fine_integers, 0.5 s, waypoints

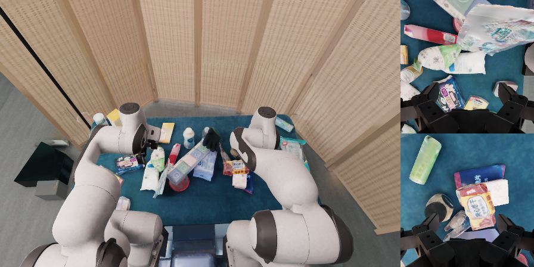R 412 -242 249, 1 -1 -100, -96 28 -1, 85. L 323 258 305, -4 1 -100, -100 -1 4, 85. Camera -112 -15 1210, 53 3 -84, 8 -100 2
41174,-24240,24943,-18834,25091,-210,8492,32338,25801,30534,22189,-21949,-570,8492

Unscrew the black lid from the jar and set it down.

52051,-22475,13005,-14843,27742,-53,8492,32338,25801,30534,22189,-21949,-570,8492
